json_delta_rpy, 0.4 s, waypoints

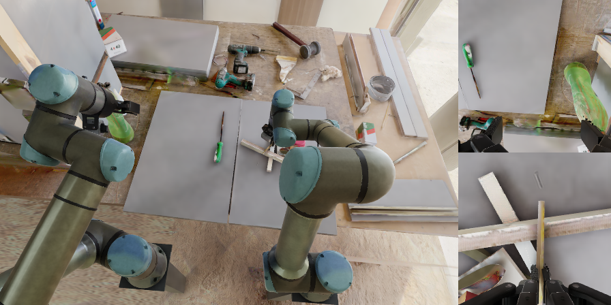R 545 -160 134, 6 -4 -100, 58 81 0, 6. L 375 365 505, 50 -1 -86, -1 100 -2, 88. Camera -127 18 1151, 51 1 -86, 7 -100 2

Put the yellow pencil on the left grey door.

{"right": {"position": {"x": 0.4, "y": 9.9, "z": 52.6}, "rotation": {"roll": -0.1, "pitch": -0.3, "yaw": 1.1}, "grip": 0.00}}
